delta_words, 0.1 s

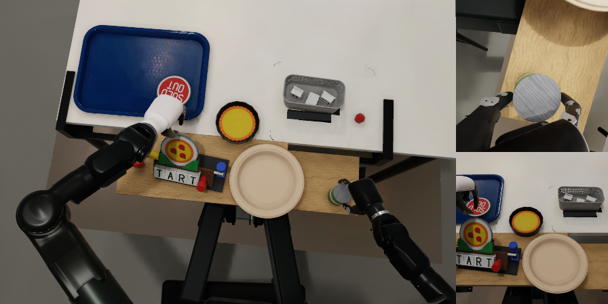R 346 1234 141, -28 96 5, -18 -10 98, 63, tips -1 87 185, 1 162 181, -8 100 123, -30 101 120, -51 110 120. L -138 1063 305, 25 96 -14, 33 5 94, 18, tips 12 111 183, 11 145 184, 14 106 127, 37 110 123, 59 116 121. Camera 1233, 0 98 22, 100 0 0

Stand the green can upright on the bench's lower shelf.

R left 2 down 8 tipaway 1 close 44t500500500r500500500 L right 41 down 15 near 1 tipaway 4 cw 4 tipleft 2 close 2t500500500i500500500r500500500
